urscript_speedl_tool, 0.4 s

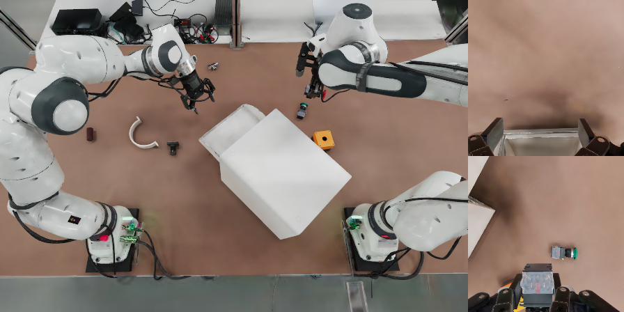R 292 765 562, -4 100 5, 28 -4 96, 36. L -133 883 566, 34 87 -36, 73 0 68, 85. Camera 1029, -1 93 36, 100 1 0

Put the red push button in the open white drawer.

speedl(in_tool([0.251, -0.075, -0.078, 0.00, 0.01, 0.40]), a=5) # right
rq_move(255) # right
speedl(in_tool([0.000, 0.000, 0.000, 0.00, 0.00, 0.00]), a=5) # left
rq_move(0) # left
